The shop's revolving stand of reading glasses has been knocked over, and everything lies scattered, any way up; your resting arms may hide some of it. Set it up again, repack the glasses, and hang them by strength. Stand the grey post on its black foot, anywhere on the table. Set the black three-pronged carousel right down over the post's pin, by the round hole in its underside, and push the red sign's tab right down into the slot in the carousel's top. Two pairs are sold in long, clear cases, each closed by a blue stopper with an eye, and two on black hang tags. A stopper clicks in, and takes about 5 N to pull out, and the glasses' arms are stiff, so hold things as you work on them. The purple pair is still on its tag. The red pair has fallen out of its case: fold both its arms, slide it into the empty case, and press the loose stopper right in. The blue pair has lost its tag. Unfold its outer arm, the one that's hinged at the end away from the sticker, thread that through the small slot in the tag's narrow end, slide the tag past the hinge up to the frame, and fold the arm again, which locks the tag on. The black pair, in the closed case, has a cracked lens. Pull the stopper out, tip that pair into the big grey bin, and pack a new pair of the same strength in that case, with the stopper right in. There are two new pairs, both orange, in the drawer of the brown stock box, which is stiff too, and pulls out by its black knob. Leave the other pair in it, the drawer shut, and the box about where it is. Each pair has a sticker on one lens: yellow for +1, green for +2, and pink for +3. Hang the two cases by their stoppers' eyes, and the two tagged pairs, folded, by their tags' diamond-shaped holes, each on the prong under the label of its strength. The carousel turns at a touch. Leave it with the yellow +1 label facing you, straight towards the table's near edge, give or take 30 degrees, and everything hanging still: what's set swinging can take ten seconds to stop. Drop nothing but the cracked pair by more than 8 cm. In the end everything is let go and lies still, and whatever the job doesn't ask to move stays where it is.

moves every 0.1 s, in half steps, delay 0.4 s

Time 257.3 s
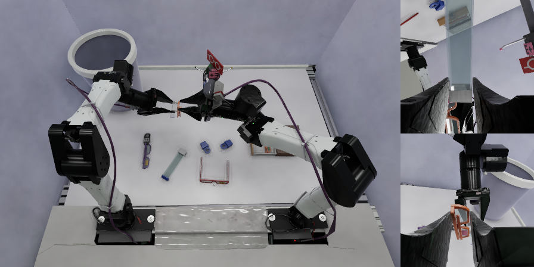C561 R482633352402485510514471595023 L475660367574565513514465593030

R492434501519500513490
R496436498517500513490
R498454496513500511490
R500480496506500506490
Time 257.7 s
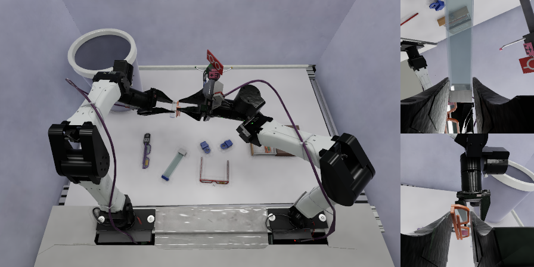C561 R481633352402485509514471595023 L475660367574565513514465593030

R502510500
R504522506494502494490
R504524504492502495490
R504522504492502495490
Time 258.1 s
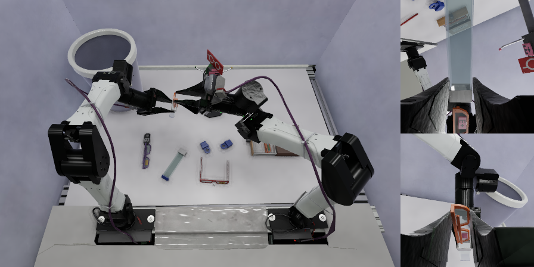C561 R480623352403477507515462591024 L475660367574565513514465593030

R502522504492500495490
R502522504492500495490
R502520502494500494490
R500518500494500496490
R500510500
R500502500
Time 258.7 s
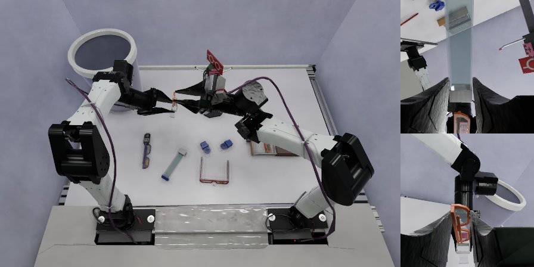C561 R480622351403476506515462591024 L475660367574565513514465593030

hold
hold
hold
hold
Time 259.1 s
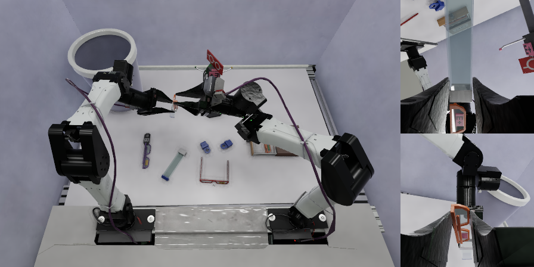C561 R480625351403479507515464592024 L475660367574565513514465593030

hold
R500496500
hold
R500496500
hold
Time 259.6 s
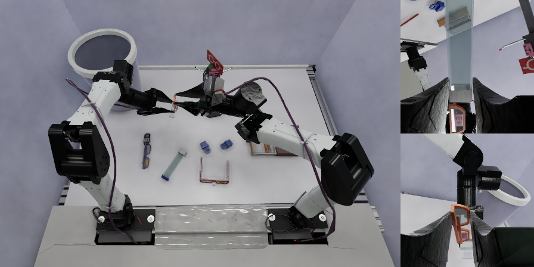C561 R480625351403479507514464592024 L475660367574566513514465593030

R508498503503498508490
R513500507503494514490
R517502509505492518490
R517508515505492518490
R517514515503490518490
R517512511503490518490
R517508507503490516490
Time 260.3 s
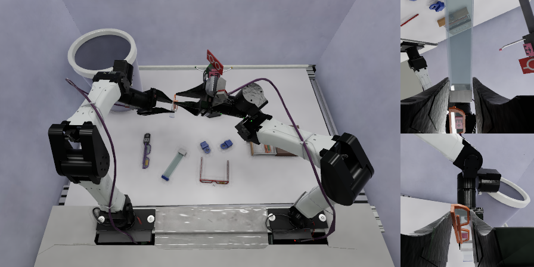C561 R481624351404474506515464592024 L475660367574566513514465593030

R512504503505492510490
R508504501504494506490
R504508502
R502514504
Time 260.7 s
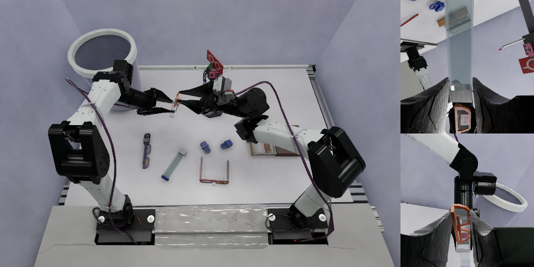C561 R483625354406466503515465592024 L475660367574566513514465593030

R501520508
R501522510
R499522510
R501516508
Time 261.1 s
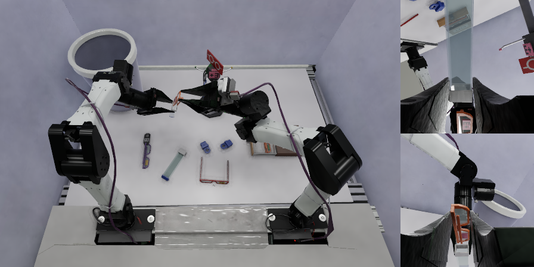C561 R484623353408462500515463592024 L475660367574566513514465593030

R500508502
hold
hold
hold
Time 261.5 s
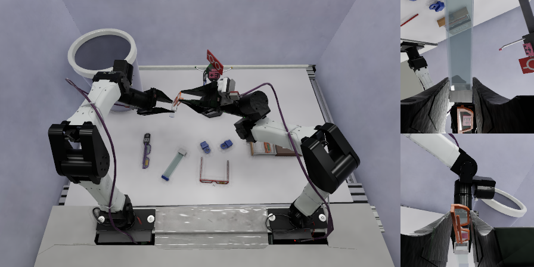C561 R484625354407463500514464592024 L475660367574566513514465593030

hold
R500500500
R500504502
R498506502
R498508504
R498508504
R498506502
R500502502
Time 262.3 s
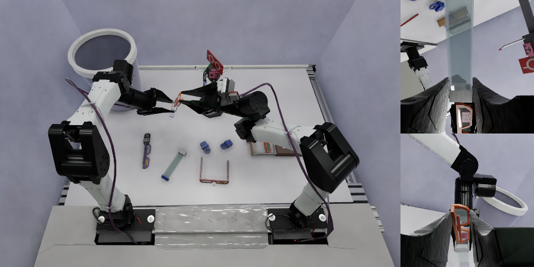C561 R484626354407463500514464592024 L475660367574566513514465593030

hold
hold
hold
hold
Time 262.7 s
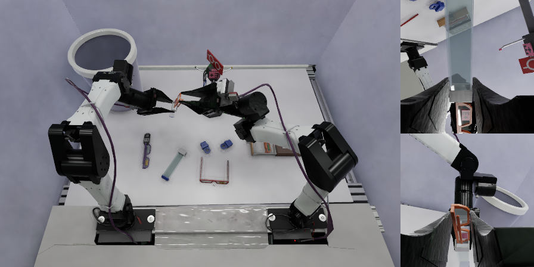C561 R484627354407463500514464592024 L475660367574566513514465593030

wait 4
R500500500
R498502500
R498504502
R498506502
R498504502
hold
R500498500
R500498500
R500500500
hold
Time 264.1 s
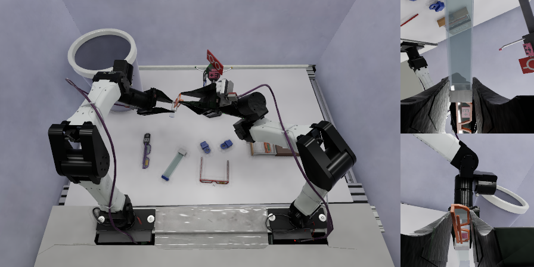C561 R484628355407464500514464592023 L475660367574566513514465593030

R500504502
R498506504
R498506502
R500504502
hold
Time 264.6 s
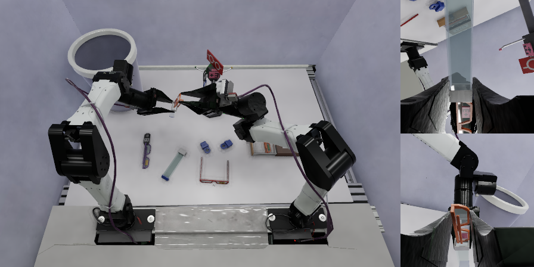C561 R484628355407463500514464592023 L475660367574566513514465593030

hold
hold
hold
R494500498
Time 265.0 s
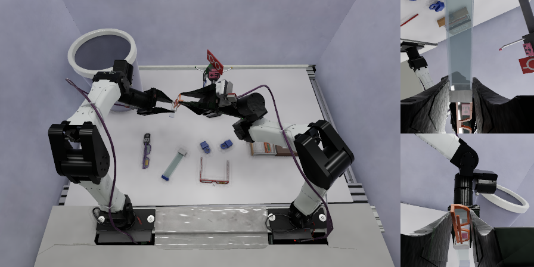C561 R483629355407463500514464592023 L475660367574566513514465593030

R488500497498500500490
R482502497
R476502498498502498490
R478502500
R480500501
R484498503
R484498505
R484502507
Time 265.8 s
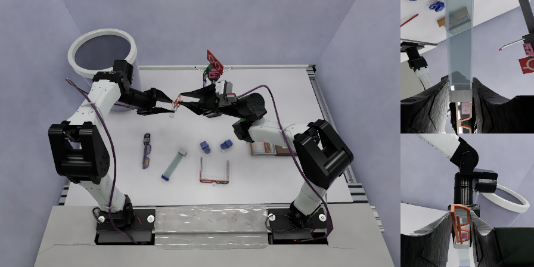C561 R483630355407464500514465593023 L475660367574566513514465593030

R485504509
R485504509
R485506509
R487508511 L502496500
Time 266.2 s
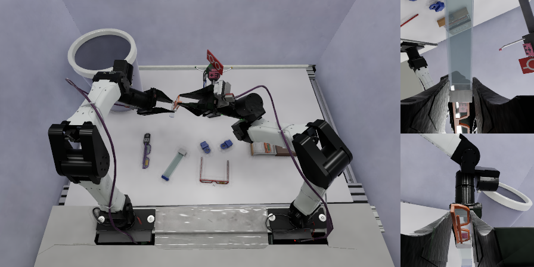C561 R482631355406465500513466593023 L475660367574566513514465593030

R489514513 L504496500
R489514511 L504494498
R487512509 L504494498
R488506507 L502496500
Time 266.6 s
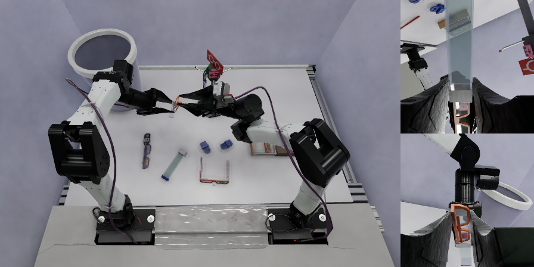C561 R482632356407464500514465593023 L474660367573567514515465593030

R490498505
R490498503
R490498503
R490498503
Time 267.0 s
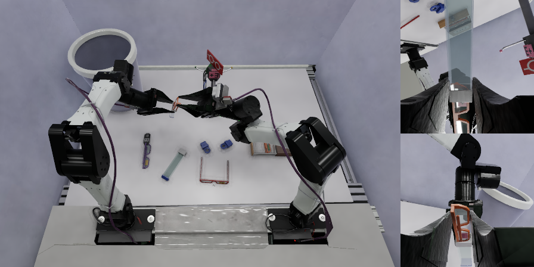C561 R481634356407464500514465593023 L475660367574566513515465593030

R492496505
R494496506
R496494504
R498492500
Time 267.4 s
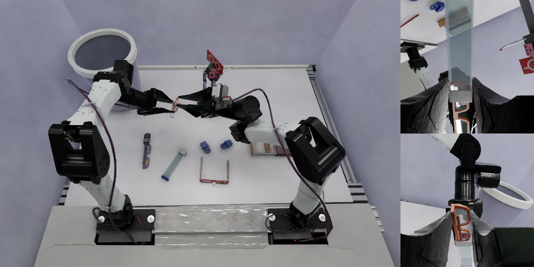C561 R481634356407464500514465593023 L475660367574566513515465593030

R500490498
R500490498
R500490498
R504490496
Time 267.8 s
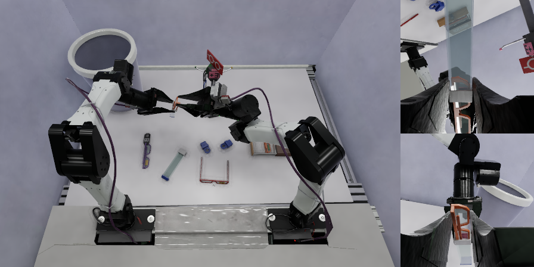C561 R481635358406465502514466593023 L475660367574566513515465592030

R506490494
R507488491
R509488489504500500490
R507494491
R506500494
R506504498
R504508500
R504512502
R502518502
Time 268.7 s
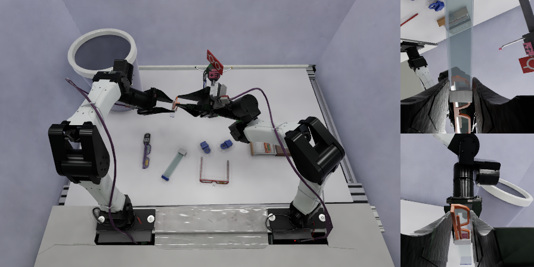C561 R480635358406465502515465593023 L475660367574566513514465592030

R498524506502500498490
R497530508
R495532510500502494490
R497530510
R497528510498502494490 L504498496
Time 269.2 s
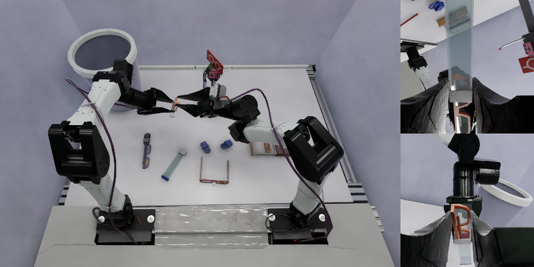C561 R480636358406465502515465592023 L475660367574566514514465592030

R497528510498500494490 L504498496
R497530510496500494490 L502498498
R497530510498500494490
R499524508
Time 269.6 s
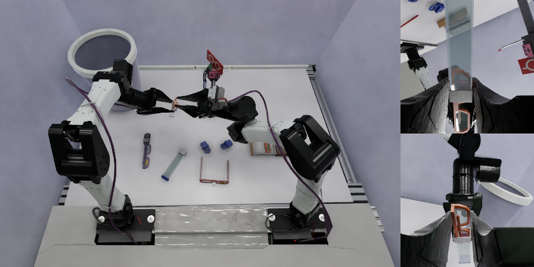C561 R479638359406466502515464592023 L475660367574566514514465593030

R500516506
R502512502
R504508502
R504508502
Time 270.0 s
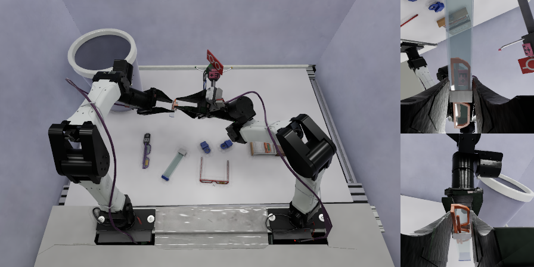C561 R478642360406467503515464592023 L475660367574566514514465593030

R504508500
R502508500
R502508498
R502508498
R500506496
R500506496
R500506496
R500506498
R500504498
R500504498
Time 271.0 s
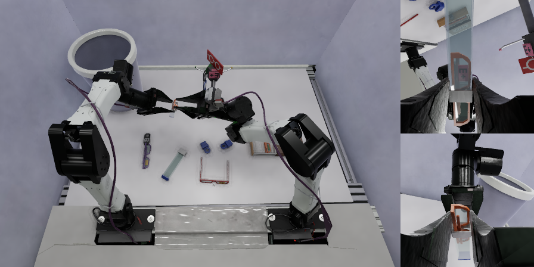C561 R478643360405468503515464592023 L475660367574566513514465593030

hold
R502502500498500500518
R502502500498500500518
R502502500498502500517
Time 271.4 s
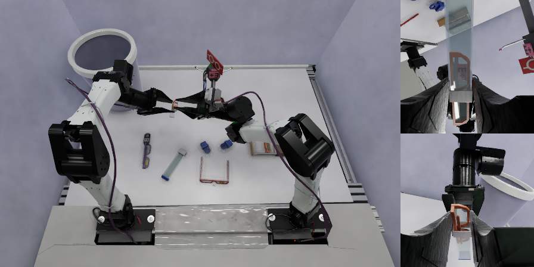C561 R478643360405468502514464592023 L475660367574566513514465593030

hold
hold
hold
hold
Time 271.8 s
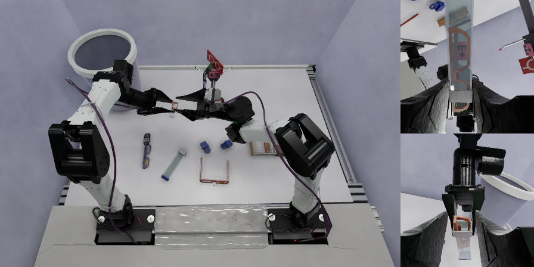C561 R478643360405468502514464592039 L475660367574566513514465593030

hold
hold
hold
R500496502
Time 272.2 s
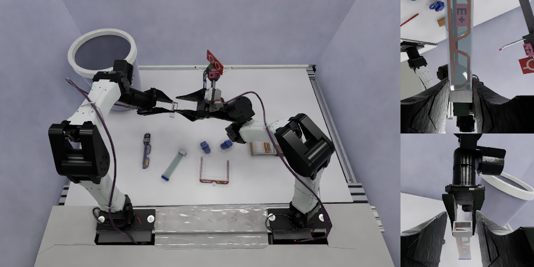C561 R478643360405468502514464592040 L475660367574566513514465593030

R500496500
R500496500
R500496500
hold
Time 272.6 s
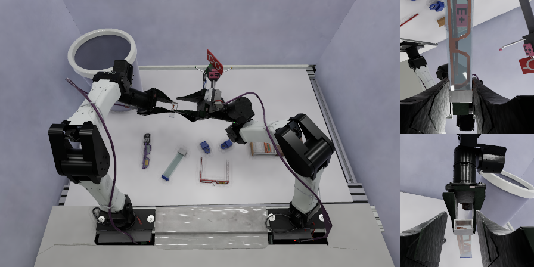C561 R478644360405469503514465592040 L475660367574566513514465593030

hold
hold
hold
hold
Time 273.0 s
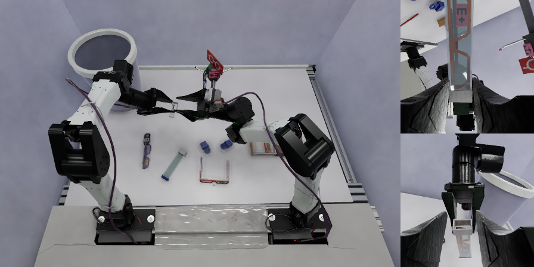C561 R478644360405468503515465592040 L475660367574566513514465593030

hold
R525488490
R549478482
R564478475502498494500
R571472479505498490500
R559496486508496473512
R545530487507494457512
R533562492504492444509
R532584494504492438500
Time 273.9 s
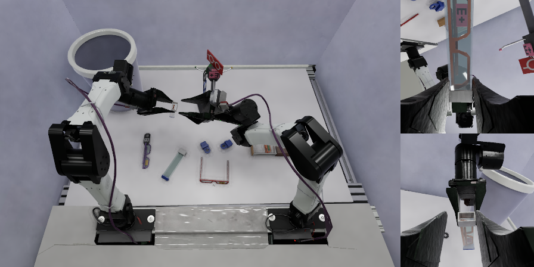C561 R485642358405470505516466593040 L475660367574566513514465593030

R532592494503494436500
R532586496503492436500
R534570496508492437500
R538562497510492439500
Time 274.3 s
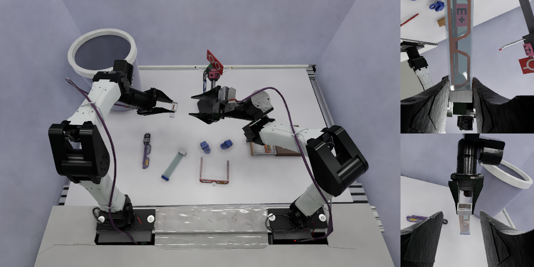C561 R492644357401489504508461592051 L475660367574566513514465593030

R542562495510492439500
R546566493508492439500
R546564493508492439500
R541566491506492439500
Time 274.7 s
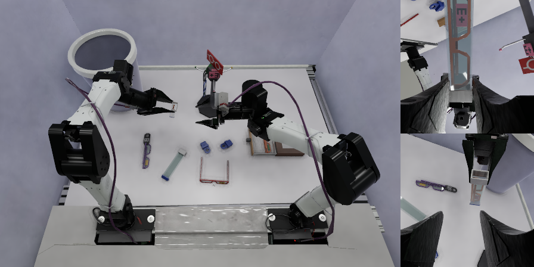C561 R495656356402519503495460592051 L475660367574566513514465593030

R539572491504492440500
R537578491502492438500
R537576489502490438500
R535570491504490440500
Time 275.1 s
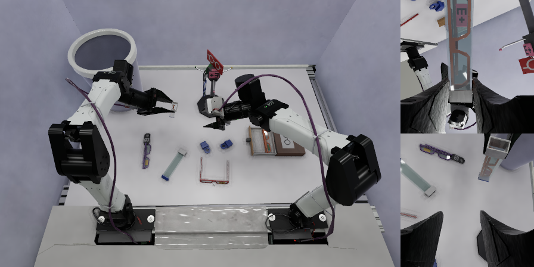C561 R502663357411545505484459590051 L475660367574566513514465593030

R538564493504492442500
R538562495504492442500
R536560497504492442500
R534558500504492442500
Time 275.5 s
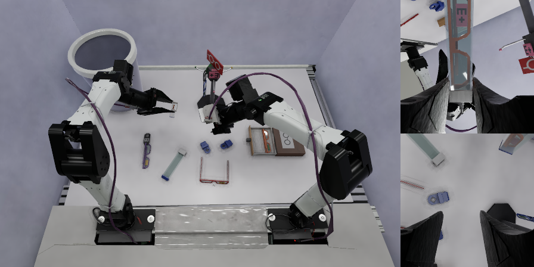C561 R508673356428570504472466590051 L475660367574566513514465593030

R536556499504494442500
R536556499504494442500
R538554501504494442500
R536554501504494444500
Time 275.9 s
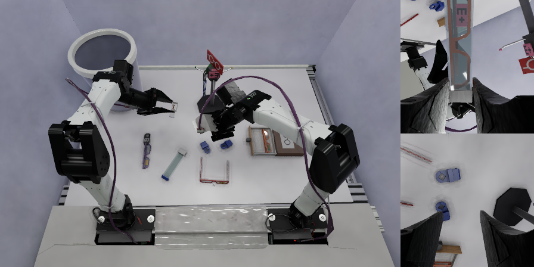C561 R512681355448585504462473589051 L475660367574566513514465593030

R526538502503494460500
R524534500501496462500
R520526503502496466500
R518528503502496466500
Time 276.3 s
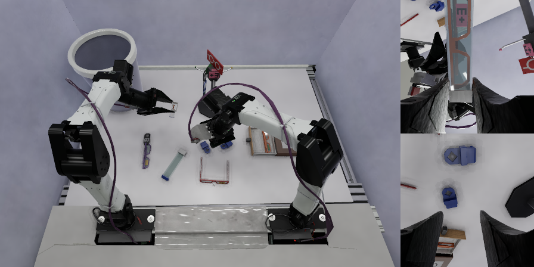C561 R518691354478597506454484587051 L475660367574566513514465593030

R512524499498496474500
R512520497496498478500
R508514499499500482500
R506514500499500482500
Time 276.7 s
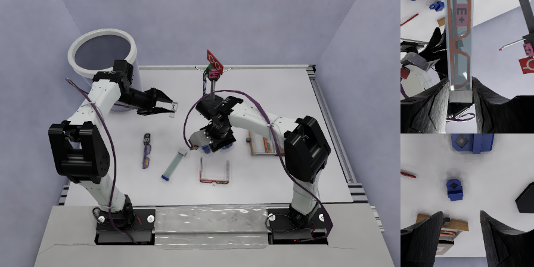C561 R522696355495600508450491586051 L475660367574566513514465593030

R506520496497500480500
R506522494497500480500
R508522495497500480500
R504514496497500484500
